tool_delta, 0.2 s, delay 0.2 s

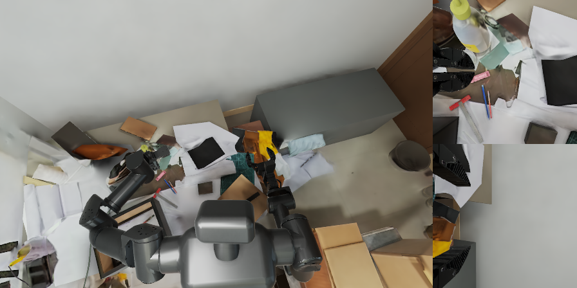R 220 1148 478, -21 24 95, 97 -3 22, 105. L -358 1209 397, 3 99 16, 45 13 -88, 4. Camera 1394, -1 91 41, 100 1 0

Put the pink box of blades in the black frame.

L497503518499498516527
